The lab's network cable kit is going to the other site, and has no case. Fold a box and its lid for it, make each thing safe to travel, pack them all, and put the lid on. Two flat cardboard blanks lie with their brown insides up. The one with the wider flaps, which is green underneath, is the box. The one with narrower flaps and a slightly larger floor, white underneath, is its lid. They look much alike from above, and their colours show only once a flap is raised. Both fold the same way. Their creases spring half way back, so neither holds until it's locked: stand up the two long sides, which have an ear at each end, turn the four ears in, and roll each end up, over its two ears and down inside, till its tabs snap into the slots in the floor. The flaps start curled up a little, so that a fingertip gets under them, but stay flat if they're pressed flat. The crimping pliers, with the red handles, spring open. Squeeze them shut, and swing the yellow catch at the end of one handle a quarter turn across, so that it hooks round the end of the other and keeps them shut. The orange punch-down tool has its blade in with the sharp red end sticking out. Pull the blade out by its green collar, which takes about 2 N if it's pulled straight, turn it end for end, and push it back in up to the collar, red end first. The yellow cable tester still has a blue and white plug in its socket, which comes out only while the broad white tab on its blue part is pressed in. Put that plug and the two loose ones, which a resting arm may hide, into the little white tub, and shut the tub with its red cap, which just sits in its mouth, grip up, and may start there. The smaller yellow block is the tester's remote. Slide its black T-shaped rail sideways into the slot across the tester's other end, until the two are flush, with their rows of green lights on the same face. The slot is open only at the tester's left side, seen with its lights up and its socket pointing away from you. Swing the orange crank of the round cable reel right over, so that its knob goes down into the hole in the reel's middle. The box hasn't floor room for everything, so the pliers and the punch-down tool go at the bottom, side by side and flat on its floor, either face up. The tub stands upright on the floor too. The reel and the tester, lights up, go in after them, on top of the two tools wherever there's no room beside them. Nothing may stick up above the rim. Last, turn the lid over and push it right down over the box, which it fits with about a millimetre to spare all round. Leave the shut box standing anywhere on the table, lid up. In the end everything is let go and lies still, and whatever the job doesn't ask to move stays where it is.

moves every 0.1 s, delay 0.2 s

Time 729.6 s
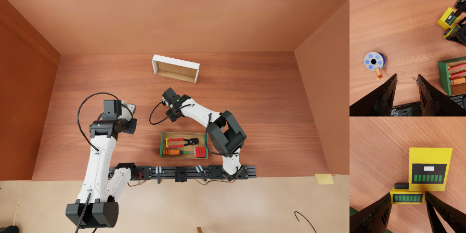C573 R504716319487598516577499564061 L450685296507594532598500478041

R505498508
R502498505
R500498503502500500500
R498498502
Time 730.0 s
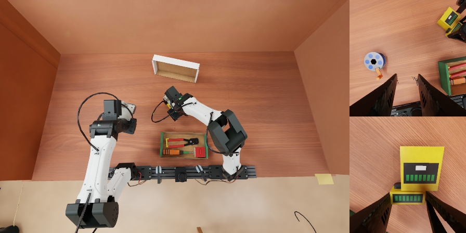C573 R506716321487598516577499564061 L450685296507594532598500478041

R498498501
R498498501
R498498501
R498498501
R498498501
R498498501
R499498501
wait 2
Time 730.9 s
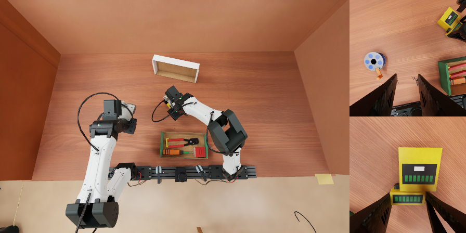C573 R506716322487598517577499564061 L450685296507594532598500478041

hold
R500499501501500500532
R500499501500500500532
R501499500500500500516
hold
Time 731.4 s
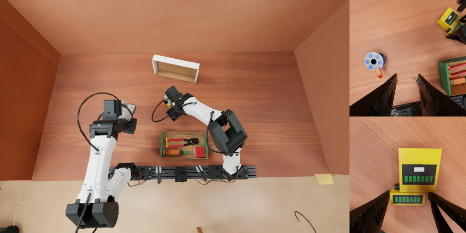C573 R506716322487598517577499564084 L450685296507594532598500478041

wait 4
R504498501501500502500
R508497502501500504500
R505497504
R501494507
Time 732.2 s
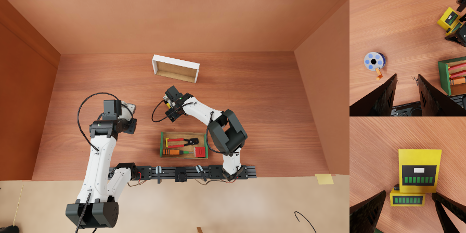C573 R506717322486598517577499564092 L450685296507594532598500478041

R496495508
R492495509
R491496510
R493500508
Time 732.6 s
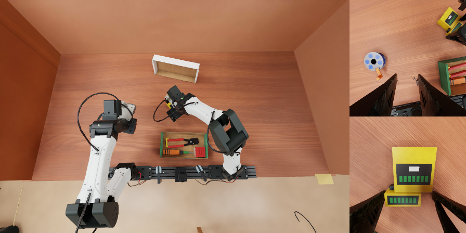C573 R507716323486597518577499564092 L450685296507594532598500478041

R497503502498500499500
R499503498
R499502499
R498501500
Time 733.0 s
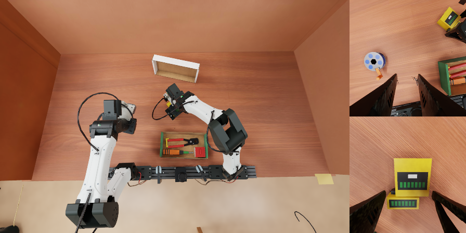C573 R506715325485597519577499564092 L450685296507594532598500478041

R499502501
R499501501
R499501501
R498501500
R498501501
R499501501
R499501501
R498501501
R498501501
R499501501
R499501501
R498501501500500500460
R498501501500500500460
R499502501500500500460
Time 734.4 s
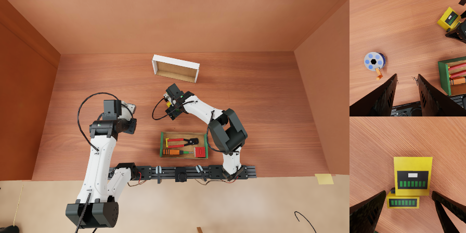C573 R506715325485597519577499564072 L450685296507594532598500478041

R499502500499500500460
R499502500499500500460
R499502500499500500460
R498501500
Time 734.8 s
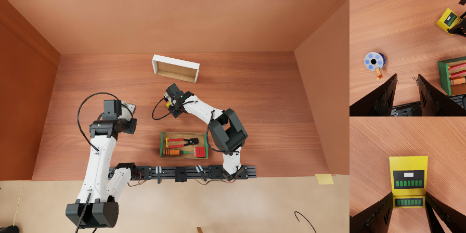C573 R506715325486597519577499564056 L450685296507594532598500478041

R498502500
R497489501500501501490
R497477502
R495465504501501503490
R491455508504502505490
R489441498505505505490
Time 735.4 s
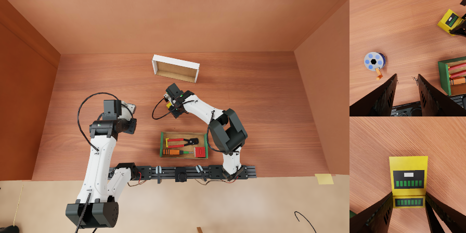C573 R507714324488598516577499564056 L450685296507594532598500478041

R488428487506509505490
R487439475506513504490
R488458468506516504490
R495477463502519501490
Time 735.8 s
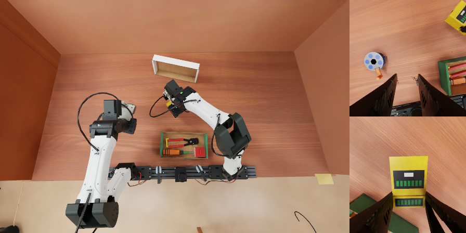C573 R506698319488598517580500560056 L450685296507594532598500478041

R503491470500516499490
R502495469500518500490
R500494466502520501490
R497491463503520501490
